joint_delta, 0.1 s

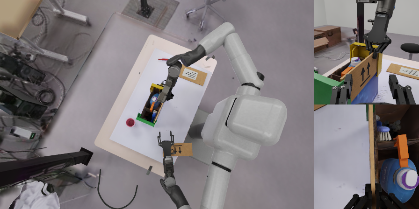R joints 88 46 -92 -108 48 47 46, 364 -31 214, -1 50 -87, 100 2 0, 5. L joints -72 97 128 -122 -58 -51 -23, 276 156 268, 50 -86 8, -87 -50 0, 55. Camera 313 192 1240, 8 -17 -98, -91 -42 0

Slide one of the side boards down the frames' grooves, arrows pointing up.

R494500497501497497494495 L500500500500500500500501
